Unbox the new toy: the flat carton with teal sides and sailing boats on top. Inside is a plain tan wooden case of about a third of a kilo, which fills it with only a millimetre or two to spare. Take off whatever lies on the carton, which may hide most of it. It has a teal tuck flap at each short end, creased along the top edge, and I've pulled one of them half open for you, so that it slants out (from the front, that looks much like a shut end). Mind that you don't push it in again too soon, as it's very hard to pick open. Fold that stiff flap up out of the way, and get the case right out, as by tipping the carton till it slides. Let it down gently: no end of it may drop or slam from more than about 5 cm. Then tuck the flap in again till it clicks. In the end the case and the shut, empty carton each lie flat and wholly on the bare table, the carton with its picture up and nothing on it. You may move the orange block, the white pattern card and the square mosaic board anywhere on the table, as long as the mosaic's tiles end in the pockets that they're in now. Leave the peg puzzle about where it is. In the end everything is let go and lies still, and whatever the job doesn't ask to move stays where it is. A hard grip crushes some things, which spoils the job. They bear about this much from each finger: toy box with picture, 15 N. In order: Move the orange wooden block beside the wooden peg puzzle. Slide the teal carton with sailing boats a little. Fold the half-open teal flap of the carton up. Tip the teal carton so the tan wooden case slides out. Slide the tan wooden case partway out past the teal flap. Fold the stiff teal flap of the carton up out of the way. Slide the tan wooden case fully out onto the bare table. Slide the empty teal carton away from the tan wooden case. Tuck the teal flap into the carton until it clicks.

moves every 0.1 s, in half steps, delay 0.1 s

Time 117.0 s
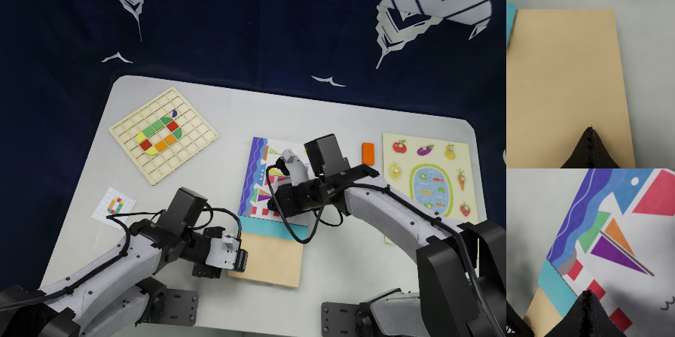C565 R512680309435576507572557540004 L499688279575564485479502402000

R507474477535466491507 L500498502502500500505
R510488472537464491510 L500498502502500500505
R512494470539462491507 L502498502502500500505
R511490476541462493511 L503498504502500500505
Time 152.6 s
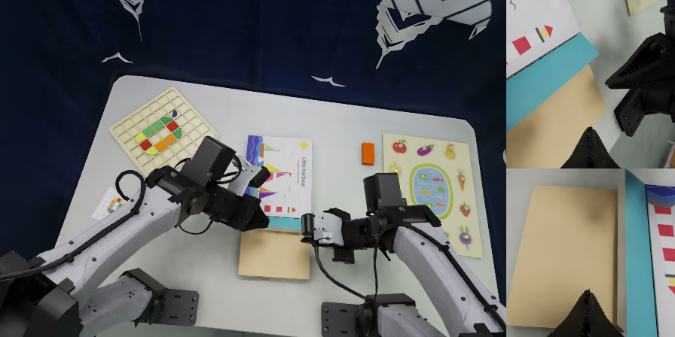C565 R529679287427568502501497600000 L512669295572568485557431456000

R487502459492494515500 L498556545513482537500
R488500469494496513500 L492552545512482533500
R487498480497498510500 L490550544512482531500
R488498483497498510500 L489546542514484528500
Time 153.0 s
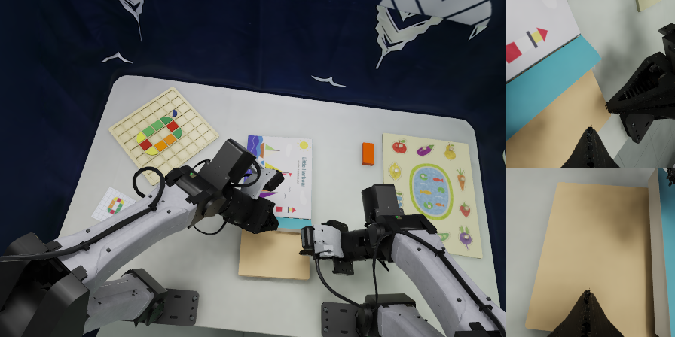C565 R529682282425566499498500600000 L516671295568572486560434455000

R488496485497500510500 L491546540514484526500
R488496485497500510500 L491546541514484526500
R488496485497500510500 L489546542514484526500
R488492487497500510500 L483542543512482527500
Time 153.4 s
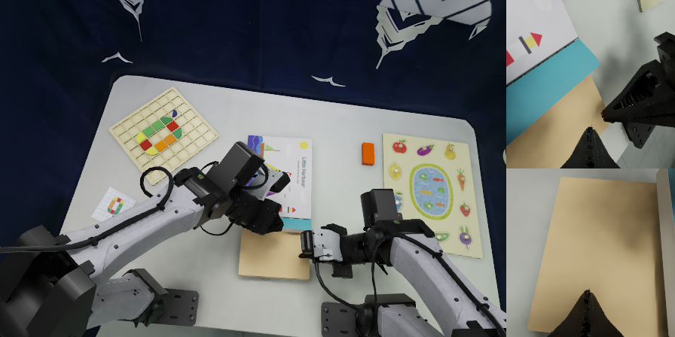C565 R529684281425566499498499600000 L519672295567573486561435454000

R489488491497500510500 L477540543512482527500
R489486491497500510500 L476538544511482525500
R489484491495500509500 L475540542511484525500
R489486489495500509500 L473540540511484525500
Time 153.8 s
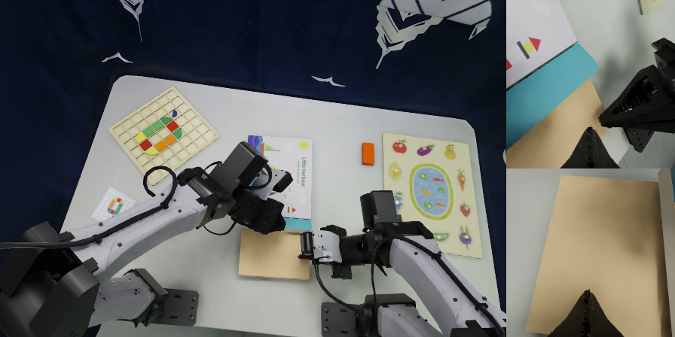C565 R528685281424565500498498600000 L519673296566574487562436454000

R489484489495500509500 L474536536511486523500
R493486491495500509500 L478526531513488519500
R495492491493500505500 L481518527510490515500
R497496490492500503500 L485514520508492513500
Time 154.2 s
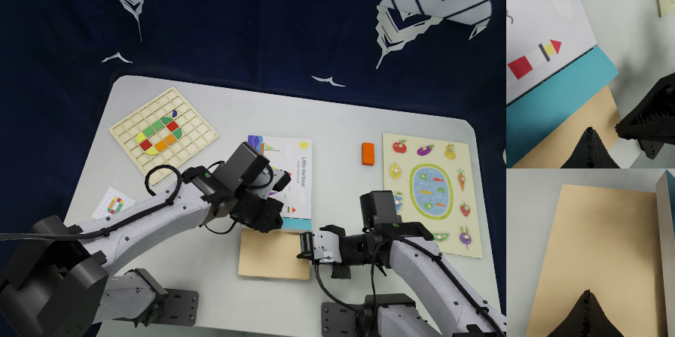C565 R527683281422563500497497600000 L518676298562578491567441455000

R499498490492500501500 L488510516505494509500
R501500492494502501500 L489508508503496506500
R501500496 L492506501
L494504497
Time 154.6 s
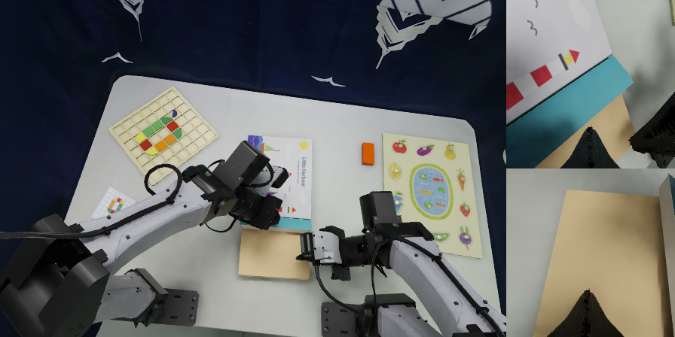C565 R527683280422562499497499600000 L516677300560580495570445455000

L495504495
L497504494
L497504494
L497504494
L497504494
L497502494
L499502494
L499502494
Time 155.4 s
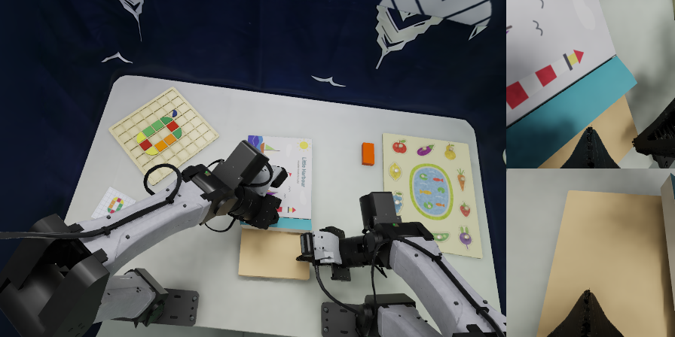C565 R527683280422562498498500600000 L516677300559580495571445455000

L499502496
L499502496
L499502496
L499502496
R490506497 L499516496
R481512496 L499528496
R480514499 L502530498
R483514510506502499500 L510524503
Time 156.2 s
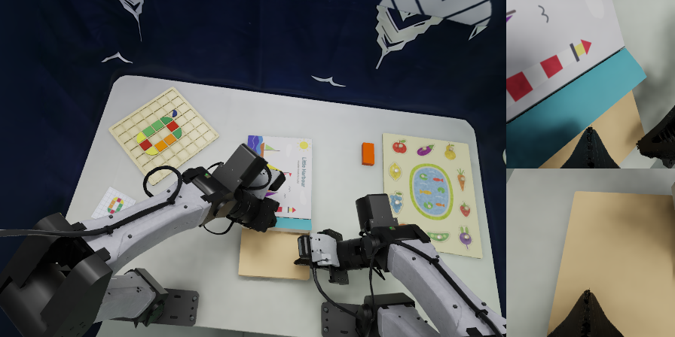C565 R525684277422562495497504600000 L514681298557582493572446457000

R486512518510502499500 L515514506505500495500
R486514518510502499500 L517512506507500495500
R492510519510502499500 L517506506505500495500
R497512521512502498500 L517508504505500495500
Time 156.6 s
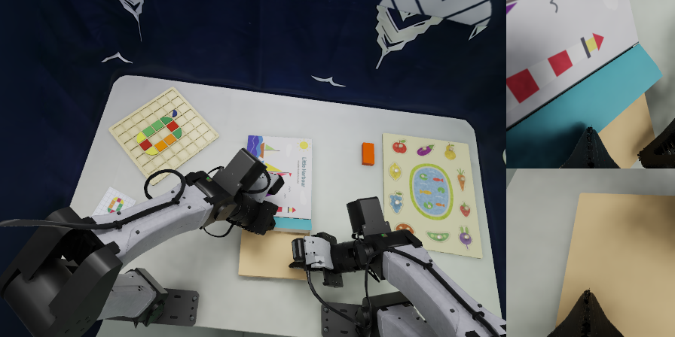C565 R523686277421562494497505600000 L514683298558581493572445457000

R499516520512502498500 L520510499503500496500
R500520516510502499500 L522512497503500496500
R500518514510500497500 L522510499
R500510516510500499500 L518506502
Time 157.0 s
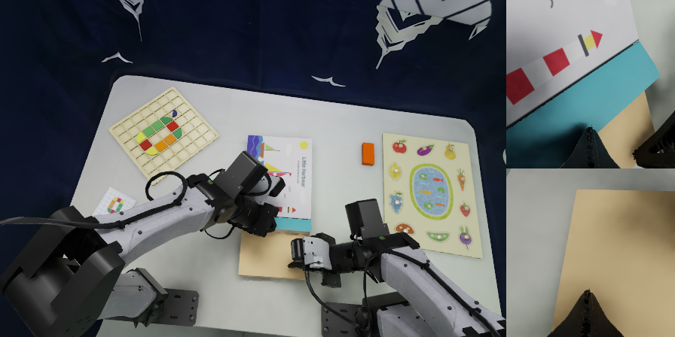C565 R523688277421561495498505600000 L515684297558581492571445456000

R498506516510500499500 L515504504506498497500
R500506514510500497500 L513504506506498497500
R500506514508500497500 L511504507
R500506512508500497500 L511502507
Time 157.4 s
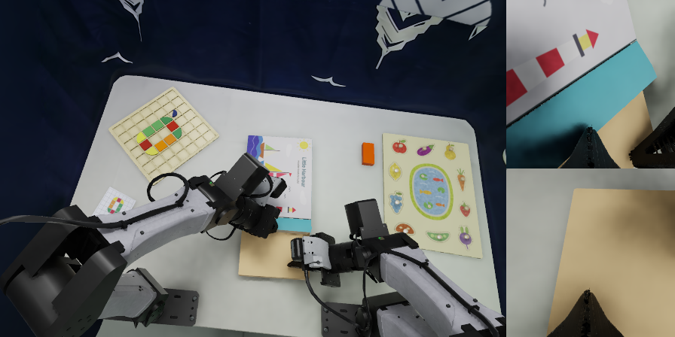C565 R522688278421561496498504600000 L516684297559581493571445456000

R501506510508500497500 L509502507
R501506508 L505502507
R501504504 L501502508
R502504502 L501502506
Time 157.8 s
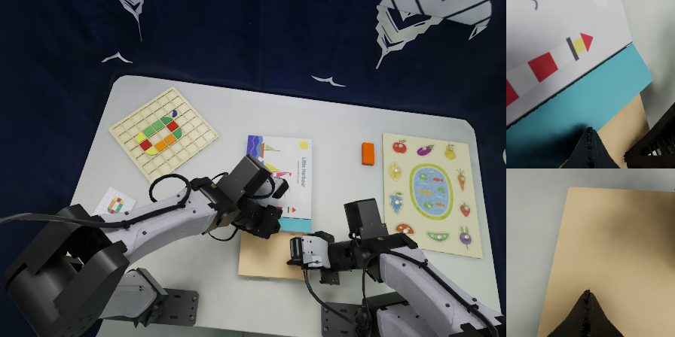C565 R522688279421562498498500600000 L517685297559580493570444456000

R502504500 L501500504
R504504497 L501500504
R502504498 L501500504
R502504498 L501500504
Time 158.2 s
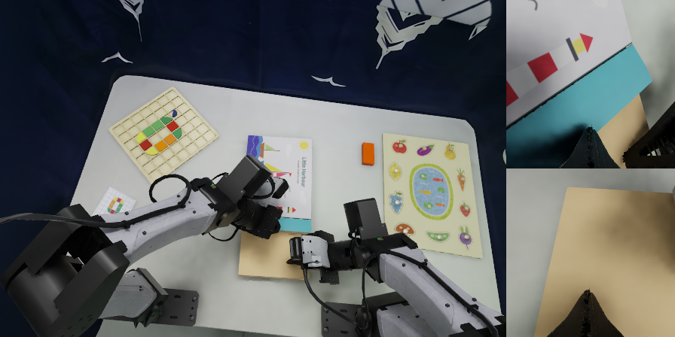C565 R522688279421562498498500600000 L517685297560580493570444456000

R502504500
R504504497
R504504497
R504504497
R502504498
R502504498
R504504497
R504504497
R504504497 L498496488498500500500
R504504497 L498492472496500499500
R504504497 L498494458
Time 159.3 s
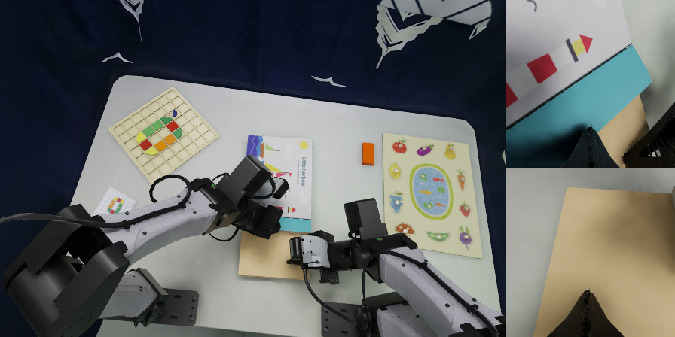C565 R522688279421562498498500600000 L518685297559581494571445456000

R502504498 L497492446494502497500
R502504498 L495500448492504497500
R504504497 L497502460494502497500
R504504497 L499500480495500495500
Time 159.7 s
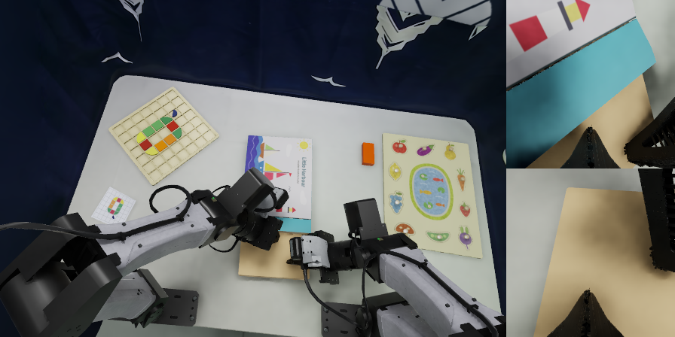C565 R522688279421562498498500600000 L517688292557582494572446456000

R504504497 L503498492497502494500
R504504497 L507492507499502492500
R504504497 L508490515501502492500
R504504497 L507490523501502494500
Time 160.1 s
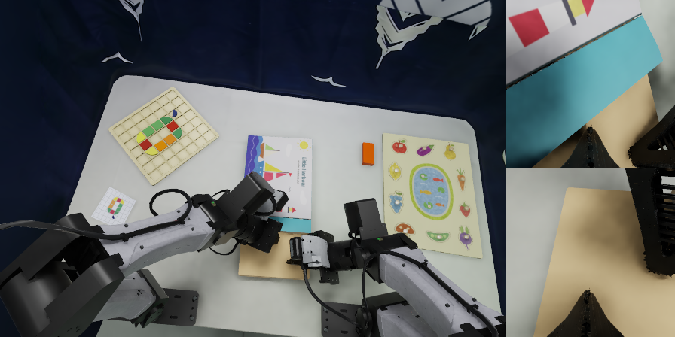C565 R522688279421562498498500600000 L517689292558581496572446456000

R502504498 L508486533503502494500
R504504497 L509486541503504496500
R504504497 L511484553505504495500
R504504497 L511484569510502497500
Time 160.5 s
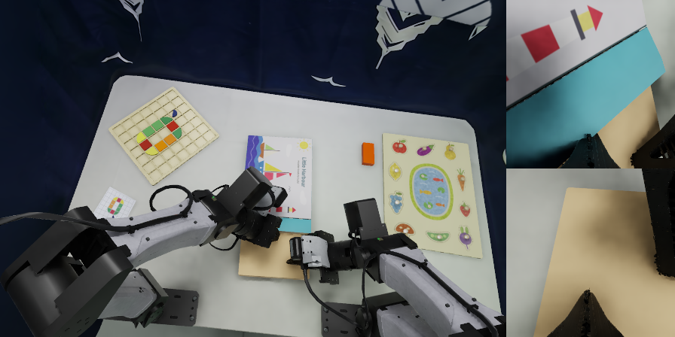C565 R522688279421562499498500600000 L517689294559580492571443458000

R504504497 L512484587516500496500
R504502497 L511484597518498498500
R503502496 L510486606522498497500
R503504494 L508486606522498499500
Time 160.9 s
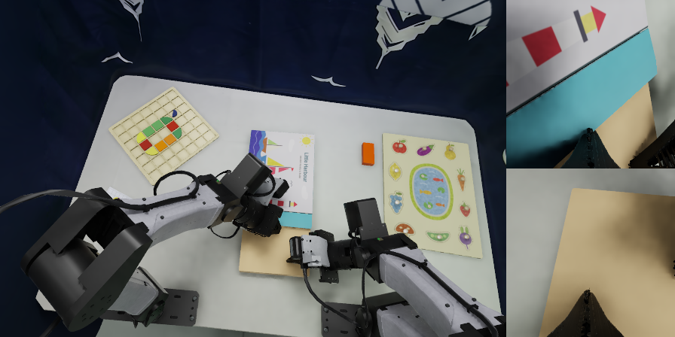C565 R522688280421562500498498600000 L519689300560579488570441459000

R501502494 L505490602522498501500
R501502494 L503490602522498501500
R503502494 L502492605520498501500
R503502494 L500494609525496503500
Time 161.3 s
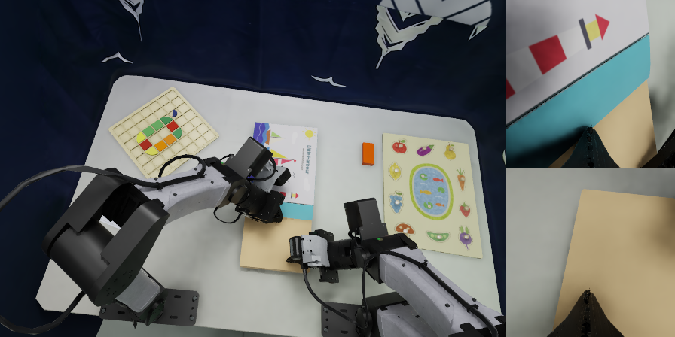C565 R522688280421562500498498600000 L520689305560578484569439460000

R503502492 L500494607525494503500
R501502492 L497496599527494503500
R501502490 L495496587527494505500
R501502492 L495496583527494505500
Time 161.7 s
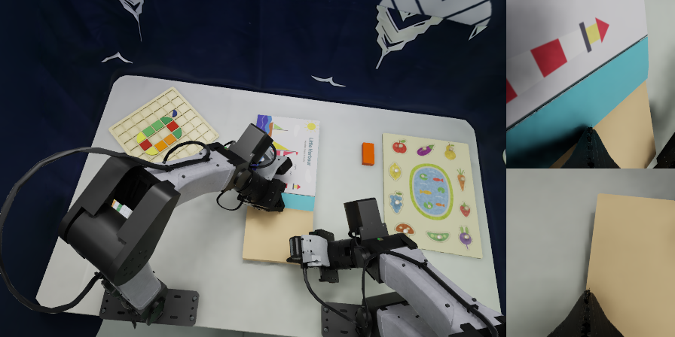C565 R522688280422562500498498600000 L521688311561578483568438460000

R501502492 L493496584527492505500
R501502492 L494496590527492505500
R501502494 L494496594527492503500
R501500494 L494498594527492505500
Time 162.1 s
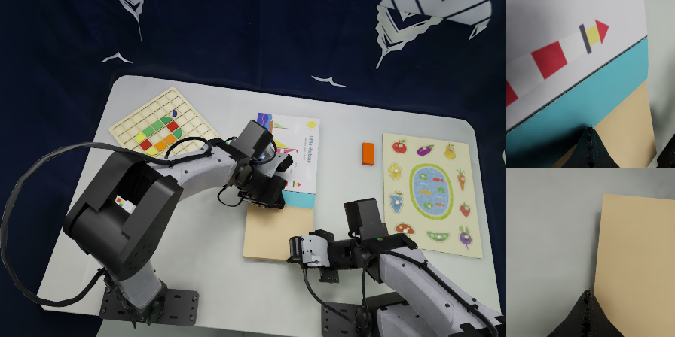C565 R523689280422563499498499600000 L521688314561578484568439459000

R498496498 L493498584525492505500
R495490505503498506500 L490500564521496505500
R493490509505498507500 L489502554519496504500
R493490509505498507500 L488502550519496504500
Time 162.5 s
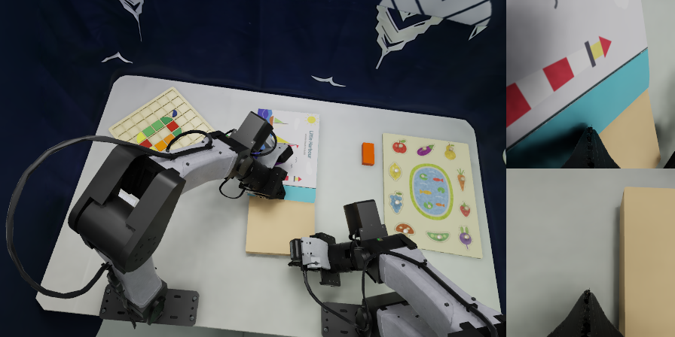C565 R523690278424564497498502600000 L521688318561578487568440458000

R493488507505498507500 L488502548517496504500
R493488509505498505500 L488502548517496504500
R493490509505498505500 L488500548517496504500
R495492509504500503500 L488502548517496504500
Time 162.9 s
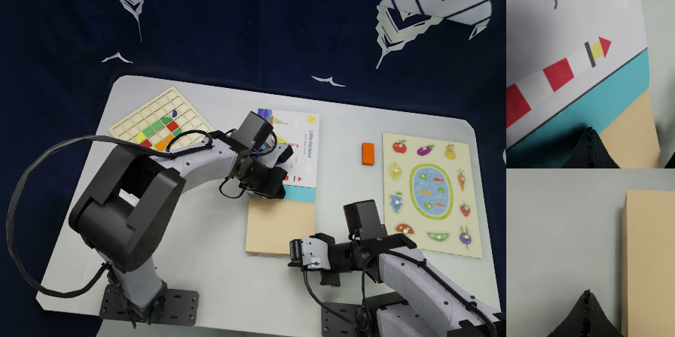C565 R523689278423563497498502600000 L521688318561578487568440458000

R495492511 L488502548517496504500
R497494510 L488502548517496504500
R497494510 L488502548517496504500
R499496508 L488500548517496504500
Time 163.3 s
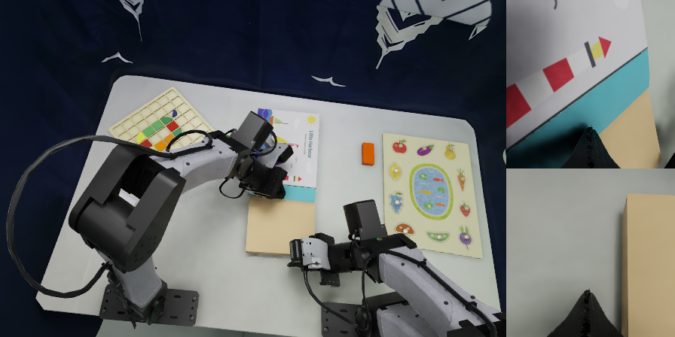C565 R523689278422563497497502600000 L521688318561578487568440458000

R499496508 L488500548517496504500
R501498506 L488502548517496504500
R501498504 L488502548517496504500
L488500548517496504500
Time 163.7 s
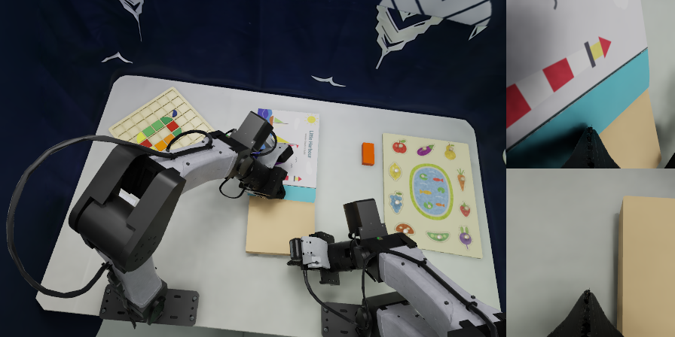C565 R523689279422563497497501600000 L521688318561578487568440458000

L488500548517496504500
L488502548517496504500
L488502548517496504500
L488500548517496504500
R500478498 L495488527510500499500
R499458496 L501476508501502494500
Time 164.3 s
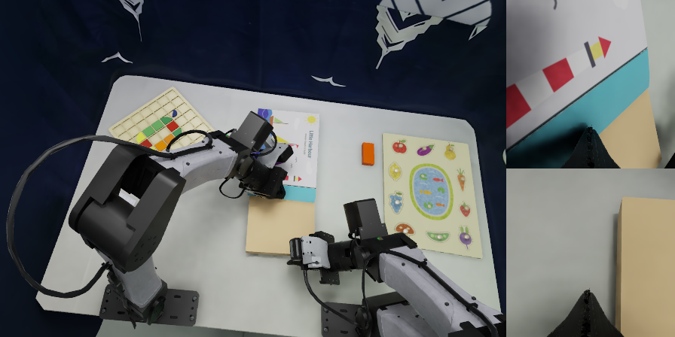C565 R522688279422562498498499600000 L521688318561578487568440458000

R499440494497502496500 L496458501497502490500
R501440480489504493500 L491438491492504487500
R508454481481506490500 L471422496490498483514
R515466492478508487500 L456404500487492478507
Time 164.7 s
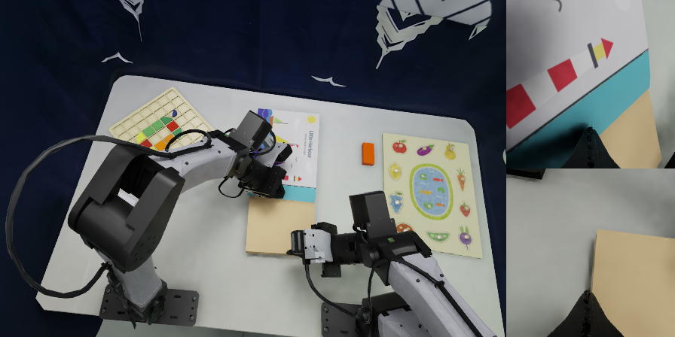C565 R521675283420560505499490600000 L519687319561578488569440460002

R523486521478510483500 L453408494481490466521
R528498545480512483500 L453422484476490459515
R528514543482510482500 L468446470475496463510
R529516549486508484500 L471458462473496461519
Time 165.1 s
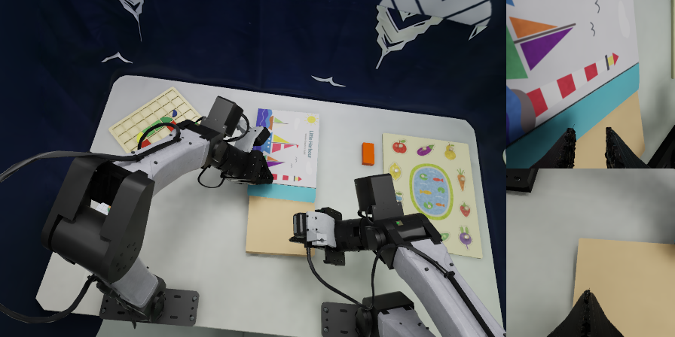C565 R523671290423564505505497600000 L510680324569572494568432472023

R527512555492508485500 L473454465474496457519
R526510559494508485500 L472452469478494456511
R526512563494508485500 L473446479482492454520
R527512569494508485500 L475444481483492450519
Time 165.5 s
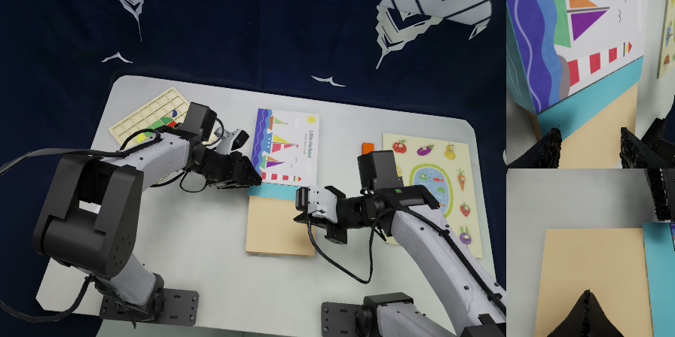C565 R525670300426567507509499600000 L503681323577564493562423486050

R527512567494508485500 L480442483486494451510
R519516570496510484500 L486450484488496455510
R509518571496510482500 L493456481491498459510
R506522574494512483500 L497464480491500463506
